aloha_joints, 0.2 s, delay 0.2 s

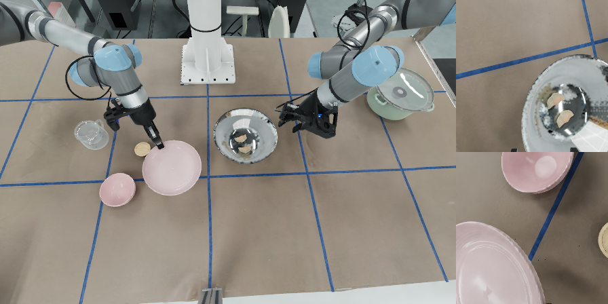R joints 35 -66 102 -68 97 131, 515 -173 131, 37 19 -91, -80 -42 -42, 7. L joints -54 -113 -101 -104 -141 -42, 500 267 204, -9 -33 -94, -25 -91 34, 55. Camera 857 24 807, -41 6 -91, 6 100 3
[-0.945, -1.979, -1.764, -1.811, -2.461, -0.740, 0.62, 0.607, -1.149, 1.784, -1.178, 1.686, 2.294, 0.08]

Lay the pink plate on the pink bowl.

[-0.945, -1.979, -1.765, -1.811, -2.461, -0.739, 0.63, 0.648, -1.274, 1.868, -1.215, 1.596, 2.546, 0.00]
